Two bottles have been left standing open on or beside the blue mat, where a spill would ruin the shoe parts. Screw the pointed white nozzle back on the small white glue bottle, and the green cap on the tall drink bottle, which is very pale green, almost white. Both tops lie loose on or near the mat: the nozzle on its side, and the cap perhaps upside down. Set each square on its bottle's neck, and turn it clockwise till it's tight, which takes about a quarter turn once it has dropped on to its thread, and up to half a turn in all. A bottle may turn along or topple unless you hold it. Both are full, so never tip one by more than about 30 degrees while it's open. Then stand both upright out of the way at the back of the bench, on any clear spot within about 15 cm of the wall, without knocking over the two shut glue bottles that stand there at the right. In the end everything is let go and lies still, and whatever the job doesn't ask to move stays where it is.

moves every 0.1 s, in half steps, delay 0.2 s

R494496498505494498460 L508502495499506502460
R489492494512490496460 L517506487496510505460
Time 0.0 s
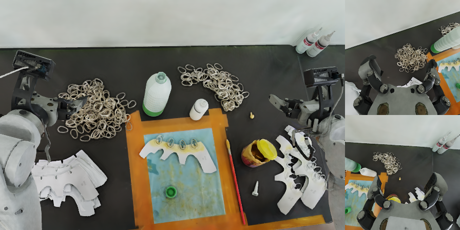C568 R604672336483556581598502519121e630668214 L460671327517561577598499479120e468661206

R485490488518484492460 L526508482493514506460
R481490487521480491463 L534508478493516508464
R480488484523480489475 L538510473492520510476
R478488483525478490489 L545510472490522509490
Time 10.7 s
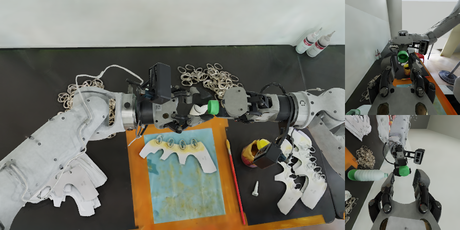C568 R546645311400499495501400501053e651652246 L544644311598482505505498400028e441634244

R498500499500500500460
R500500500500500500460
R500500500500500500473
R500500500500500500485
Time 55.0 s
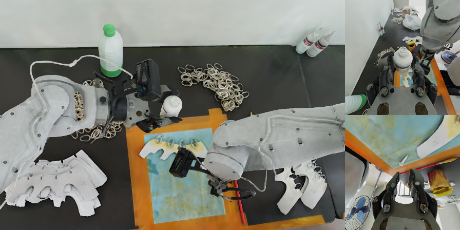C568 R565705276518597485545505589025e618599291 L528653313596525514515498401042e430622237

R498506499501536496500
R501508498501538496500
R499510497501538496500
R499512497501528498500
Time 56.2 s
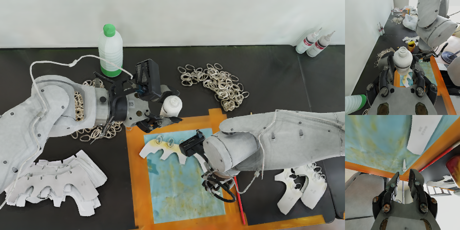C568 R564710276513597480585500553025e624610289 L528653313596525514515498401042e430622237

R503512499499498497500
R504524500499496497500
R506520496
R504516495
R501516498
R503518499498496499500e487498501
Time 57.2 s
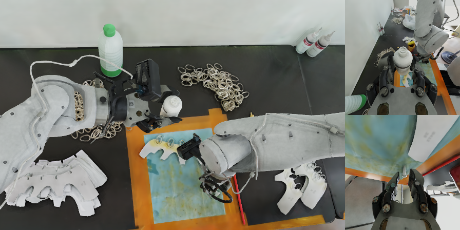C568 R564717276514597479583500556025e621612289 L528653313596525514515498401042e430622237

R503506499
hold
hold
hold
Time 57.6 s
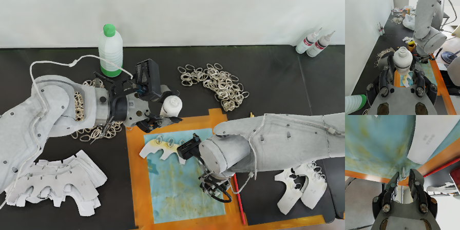C568 R564718276515597479583500556025e621612289 L528653313596525514515498401042e430622237

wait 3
R498504499
R498510499
R500512500500500500496
R503510499
R501508498500500500493
R501506498500500500494
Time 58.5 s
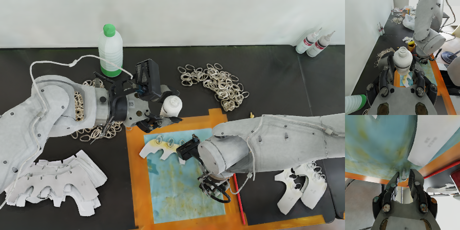C568 R564719276515597479583500556024e620613289 L528653313596525514515498401042e430622237

R501506498
R502502501
hold
hold
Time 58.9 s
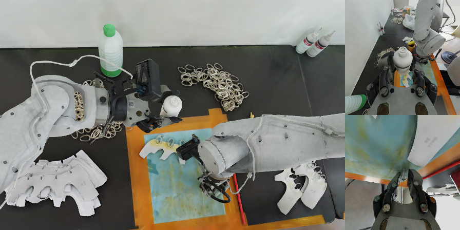C568 R564719276515597479583500556018e620613289 L528653313596525514515498401042e430622237

R500498500500500500482
R500496500500500500482
R500496500500500500491
R500496500500500500491
R501496503500500500491
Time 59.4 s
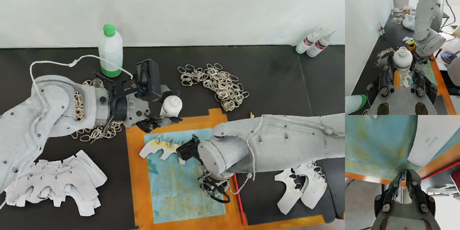C568 R564719276515597479583500556010e620613289 L528653313596525514515498401042e430622237

hold
R502502501
R501506498
R501508496e495492502
R500500500
R500500500
hold
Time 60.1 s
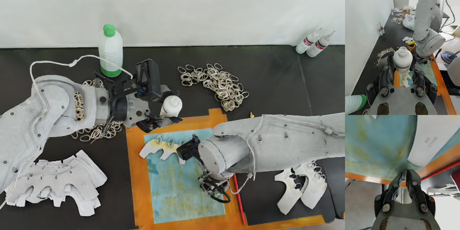C568 R564720276514597478583500555010e620612289 L528653313596525514515498401042e430622237

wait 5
R502476501502498507491 L506500496500502500490
R503450503505496515491 L510502491
R505432510509494522491 L511500487500504500490
R505426515511492528491 L510498484
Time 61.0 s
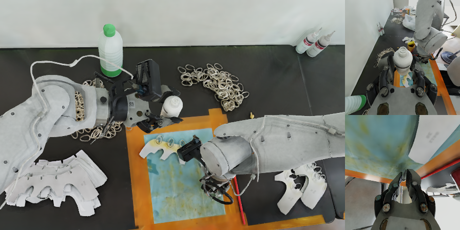C568 R565717275512597479582502557010e622610289 L529653313596525514515498401042e430622237

R506446513508494520491 L507500488
R506446513508492520491 L501498485500504500490e493480502
R505434515511490528491 L496498482e489476500
R505446515509494521491 L496498488
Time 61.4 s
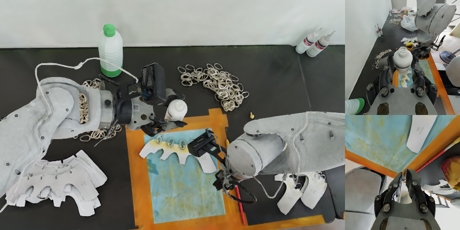C568 R566705277498599485578511561010e636602287 L531653310596524511512498401042e430622237

R505446517511494521491 L502500490500506500490
R502434518513490528491 L503502491500508500490
R503452516510496519491 L503502497
R502452518509494521491 L513504500500502500490
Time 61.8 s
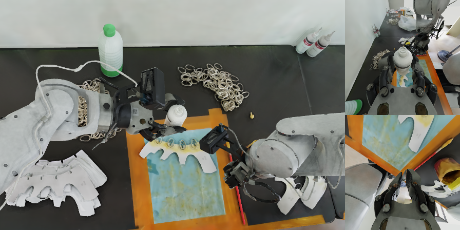C568 R567694279481598491571520568010e649596281 L531652307597524508509498400042e429619237

R500438517513488528491 L525508503500504500490e508496524
R501428526518490532491e576500432 L532510501e511496528
R498426523518490532491e569510429 L532508501501504503490
R498428523516490532491 L535506498
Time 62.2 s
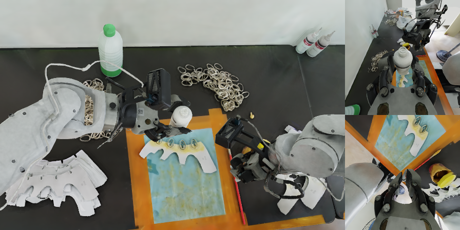C568 R567682283464593497562526574010e661593271 L534653307597524506506498400042e430620240

R498430523519488530491 L535506498
R495432526519488530491 L536504496500504500490
R493432525519488530491 L536502494
R494432528519490530491 L536500496
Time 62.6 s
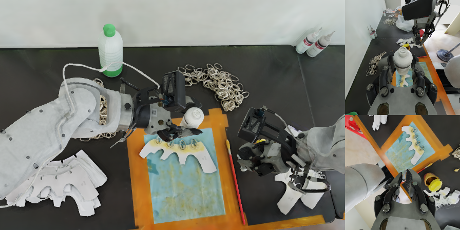C568 R566669286443582503547529583010e673594258 L541655307597525504505498400042e433622244

R492434527519490528491 L534500495
R492436527521488529491 L533492493500504500490e509494521
R492438527521488529491e512516474 L531488492e507490522
R491442529519488528491 L518490496
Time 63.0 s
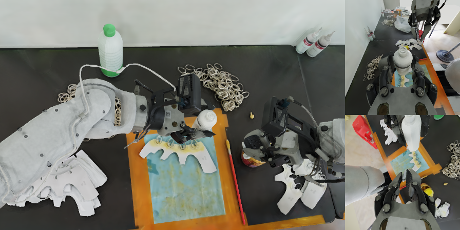C568 R564655290426567506532527591010e677596250 L548655306597525503503498400042e435623247

R488444526517488528491 L505498498
R486446527517488528491 L500500500
R486448527519486528491
R484454526520486527491
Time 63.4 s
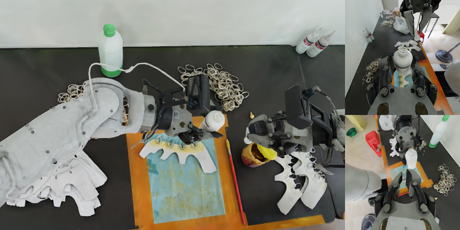C568 R561643295413548506517519597010e679597247 L551654306597525502502498400042e436622249

R481456523518486526491
R475460521517484528491
R475470521516486525491 Le497486508
R483484513510492514491 Le497486508
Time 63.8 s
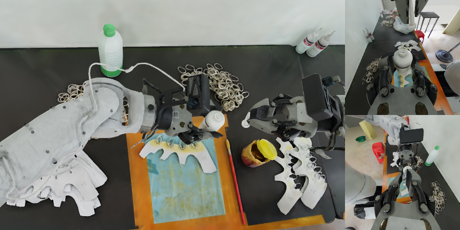C568 R557633300404528501503507600010e677598251 L551654306597525502502498400042e436622249

R482496508505494508491e489518519
R477498504505494508491e486520520
R478502502505496508491
R484502503504496508491
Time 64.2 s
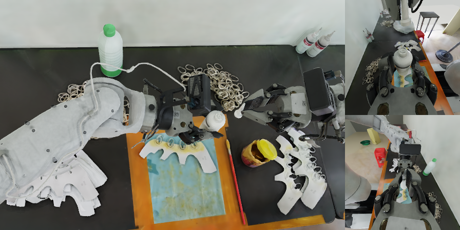C568 R552630302402517496496500600010e674601256 L551653306597525502502498400042e436621250

R486502503504498506491
R486502503504498506491
R487500501502496505491
R488500504502496505491 Le498488506
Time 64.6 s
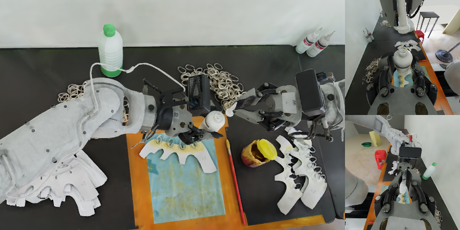C568 R549630303401512495494497600010e672603259 L551654306597525502502498400042e436621250

R490498503 Le497486508
hold
hold
hold
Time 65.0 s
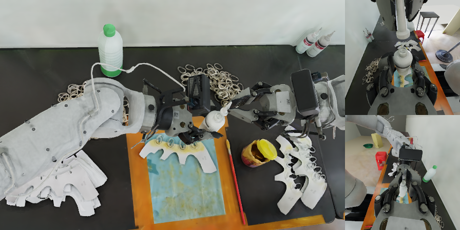C568 R546630303401509493492496600010e670604262 L551654306597525502502498400042e436619250

hold
hold
hold
hold
hold
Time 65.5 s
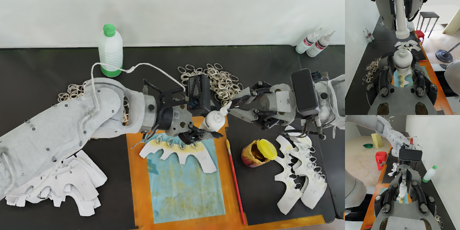C568 R546630303401509493492495600010e670604262 L551654306597525502502498400042e436619251

R500506500506500496491
R498512499511500493491
R496508499508500495491
R495506496507500494491
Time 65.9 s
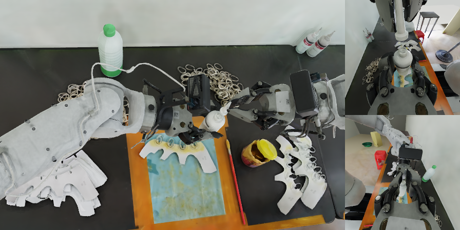C568 R546631303401511493492493599010e670604262 L551654306597525502502498400042e436619251

R495510496509500493491
R497506497508498495491
R499506497
R498508499
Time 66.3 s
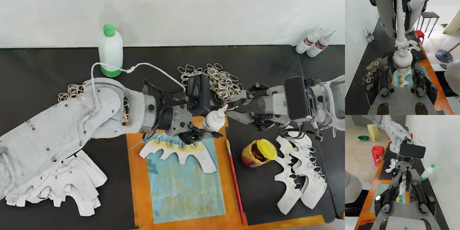C568 R546633303401516494492487599010e670604262 L551654306597525502502498400042e436619251

R500508500
R500510500
R500510500
R501512498
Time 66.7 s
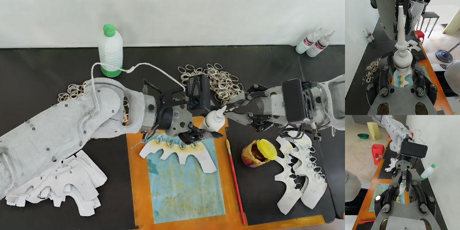C568 R546634303402517494491486599010e670604262 L551654306597525502502498400042e436619251

R501512498
R501512498
R502514501
R502512501
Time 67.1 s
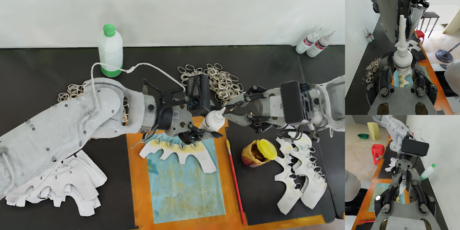C568 R546636303402516493491486599010e670605262 L551654306597525502502498400042e436619251

R502514501
R500500500
R500500500500500500491
hold
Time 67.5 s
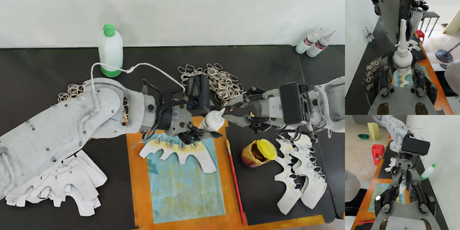C568 R546637303401516493491486599010e669605262 L551654306597525502502498400042e436619251

hold
R504504501
R506506500
R506506500
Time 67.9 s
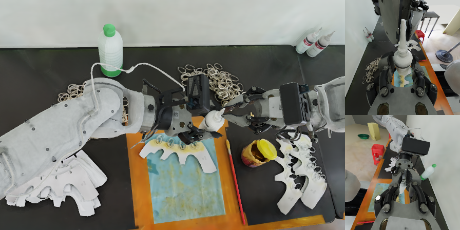C568 R546637303401516493491486599010e669605262 L551654306597525502502498400042e436619251

R504504501
R504506501
R504506501
R504506501
R504504501
R504504501
R502504501
R500502500
R496500499
R498500499501500498514
R498500499500500500505
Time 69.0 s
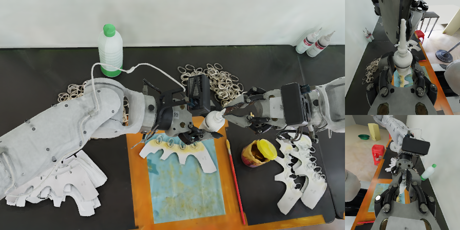C568 R546637303401515493491486599010e670605262 L551654306597525502502498400042e436619251

hold
hold
hold
hold
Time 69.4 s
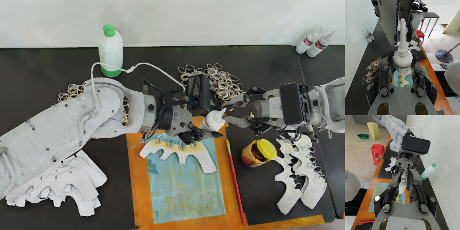C568 R546637303401516494491486599015e670605262 L551653306597525502502498400042e436619251

hold
R498500499500500500520
R498500499500500500520
R499500497500500500512
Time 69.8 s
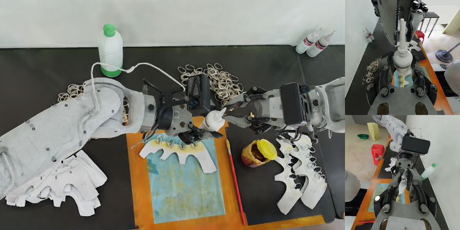C568 R546637303401516494491486599018e670605262 L551653306597525502502498400042e436619251

hold
hold
hold
hold
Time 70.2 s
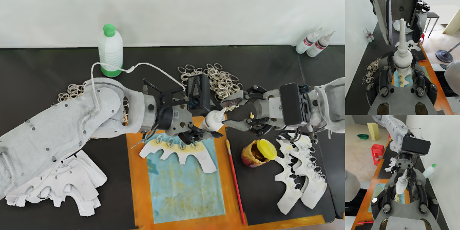C568 R546637303401516494491486599033e669605263 L551653306597525502502498400042e436619251

R500496494498488510500 L500500494500510500490
R500494487499476519500 L502500488501520503490
R502496490498476523500 L502498490500524504490
R502494490497476525500 L502496490500524504490
R500494489495476524500 L503498491502522505490
R499494491494476521500 L504498489502522505490e521476535
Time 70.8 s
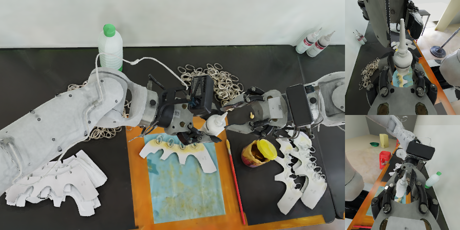C568 R546635299403502477478485596033e666609266 L551653303595527487487498401042e438618255

R500496496498486512500 L502498494501514503490e513470528
R499500497500488504500e479488522 L500502496501514503490
R502496490499480502500e472478530 L498502489500520500490
R500500496501486498500 L500502494500514500490e522442540
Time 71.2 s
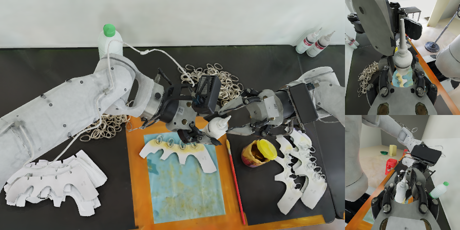C568 R546635297407489464466484593033e660613271 L552653300592529475474498403042e442614261

R499500497503486499500 L497506497500514504490
R502500490502480501500 L497504490501522503490
R500496496500488500500e474472524 L500502494502514501490
Re488470515 L497504501
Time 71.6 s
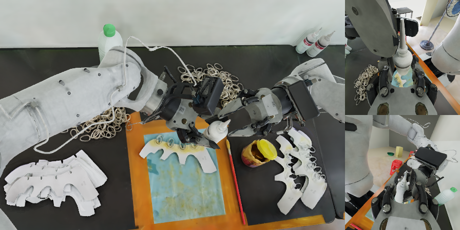C568 R547635294413489452454484587033e655611275 L552653298589528463462498408042e446605268

Le505488504
Le505488504
hold
hold
